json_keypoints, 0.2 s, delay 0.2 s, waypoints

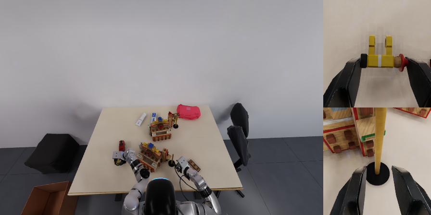R 287 -108 86, 64 59 -50, 68 -74 0, 29. L 308 313 36, -8 63 -78, 99 14 1, 49. Camera -61 -8 1004, 70 1 -72, 2 -100 1
{"right": {"points": [210.6, -178.3, 145.3, 270.8, -89.9, 85.8, 303.8, -125.7, 85.8]}, "left": {"points": [317.6, 237.9, 129.1, 342.9, 317.8, 36.4, 274.1, 308.3, 35.5]}}

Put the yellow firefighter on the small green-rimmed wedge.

{"right": {"points": [210.2, -185.4, 148.3, 269.3, -95.6, 89.6, 303.6, -131.1, 90.5]}, "left": {"points": [319.7, 245.3, 147.7, 325.0, 327.0, 58.8, 297.0, 323.3, 58.3]}}
